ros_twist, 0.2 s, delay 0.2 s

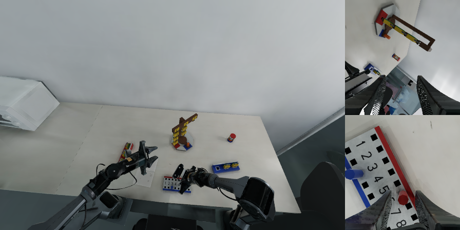R 167 -44 34, 15 29 -94, 89 -45 0, 36. L 222 121 259, 64 -61 -46, 63 8 77, 49. Camera -56 18 917, 63 4 -78, 10 -100 2

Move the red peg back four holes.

right_twist: {linear: {x: -0.004, y: -0.001, z: 0.001}, angular: {x: 0.00, y: 0.00, z: 0.00}}
right_gripper: {position: 0.036}
left_twist: {linear: {x: 0.000, y: 0.000, z: 0.000}, angular: {x: 0.00, y: 0.00, z: 0.00}}
left_gripper: {position: 0.050}
